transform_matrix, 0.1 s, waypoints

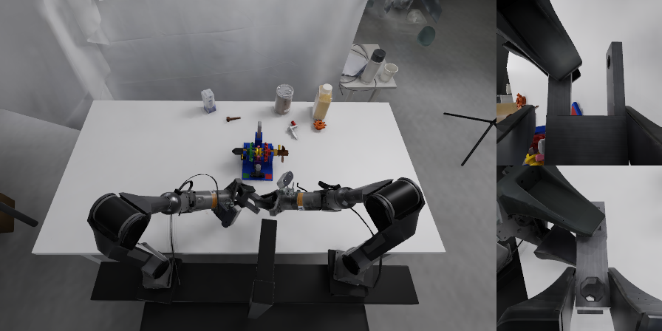R 195 -21 102, 19 88 -44, 73 -43 -54, 24. L 209 25 99, 29 -81 -51, -36 41 -84, 63. Camera -173 38 927, 52 -2 -85, -1 -100 2
right matrix: 0.657 0.729 0.192 0.195 0.216 -0.427 0.878 -0.021 0.722 -0.536 -0.438 0.102; gripper: 0.024
left matrix: -0.888 -0.355 0.293 0.209 -0.429 0.407 -0.806 0.025 0.167 -0.842 -0.513 0.099; gripper: 0.063

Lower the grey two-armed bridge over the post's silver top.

right matrix: 0.661 0.725 0.193 0.196 0.209 -0.424 0.881 -0.021 0.721 -0.542 -0.432 0.104; gripper: 0.000
left matrix: -0.883 -0.359 0.304 0.210 -0.441 0.409 -0.799 0.055 0.163 -0.839 -0.519 0.117; gripper: 0.061
